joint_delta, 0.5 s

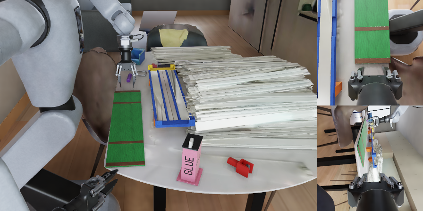R joints -19 0 -92 87 -54 15 80, 225 -343 61, 58 81 -6, 10 0 99, 35. L joints 63 17 4 -126 -24 20 40, 238 330 24, 0 -18 -98, -100 -2 1, 60. Camera 300 -928 604, 7 87 -48, 100 -7 1

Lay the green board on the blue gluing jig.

R250625726357467448572501 L501500499500500500499501
